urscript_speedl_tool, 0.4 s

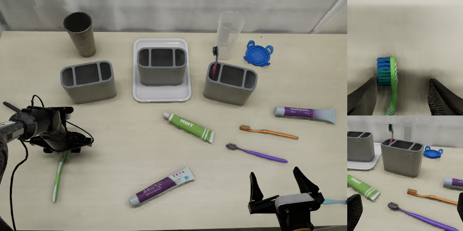R 273 690 171, -11 29 95, 99 -4 12, 99. L -273 864 288, 0 100 1, 100 0 0, 50. Camera 879, 4 90 42, 100 -5 0

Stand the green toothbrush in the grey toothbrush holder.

speedl(in_tool([0.000, 0.000, 0.000, 0.00, 0.00, 0.00]), a=5) # right
rq_move(0) # right
speedl(in_tool([-0.108, -0.035, 0.002, 0.01, 0.00, 0.00]), a=5) # left
rq_move(126) # left
